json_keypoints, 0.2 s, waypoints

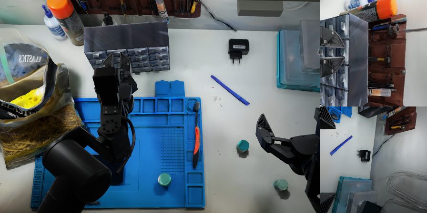R 373 -232 198, 80 11 -59, 15 -99 2, 108. L 508 156 136, 92 11 -38, 12 -99 0, 20. Camera 157 10 867, 30 4 -95, 5 -100 -3
{"right": {"points": [276.6, -244.9, 268.8, 363.0, -168.8, 196.4, 382.2, -295.3, 199.5]}, "left": {"points": [397.7, 142.0, 180.9, 510.4, 135.8, 135.6, 505.5, 175.4, 135.5]}}

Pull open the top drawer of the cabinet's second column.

{"left": {"points": [391.1, 141.3, 181.0, 503.2, 141.0, 135.7, 499.6, 169.6, 135.7]}}
